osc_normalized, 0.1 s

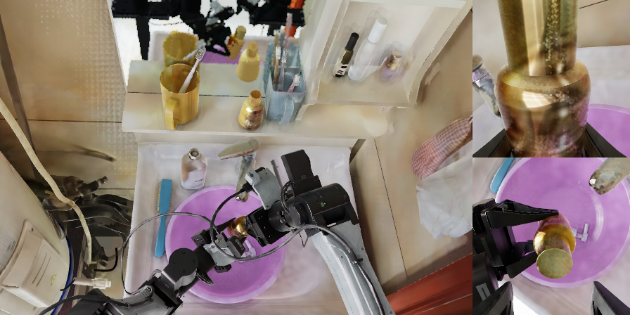R 304 -99 257, 22 33 -92, 58 -80 -14, 56. L 328 -60 148, 68 -72 -11, -70 -61 -37, 44. Camera -8 28 1058, 50 -9 -86, -3 -100 9

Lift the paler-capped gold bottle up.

[-0.014, 0.009, 0.005, 0.090, -0.056, 0.031, -0.14, 0.000, 0.000, 0.002, 0.000, 0.000, 0.000, 0.31]
